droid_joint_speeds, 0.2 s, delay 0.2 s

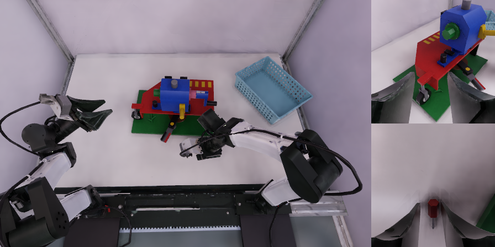R joints 39 90 46 -34 -20 -64, 198 -109 25, -4 40 -92, 96 26 7, 27. L joints 23 68 20 71 72 -22, 289 248 248, 62 -77 14, -78 -63 0, 41. Camera -89 -10 837, 47 -2 -88, -2 -100 1

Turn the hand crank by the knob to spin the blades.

[0.01, -0.03, -0.03, 0.04, -0.02, -0.01, 0.68, 0.00, 0.00, 0.00, 0.00, 0.00, 0.00, 0.52]
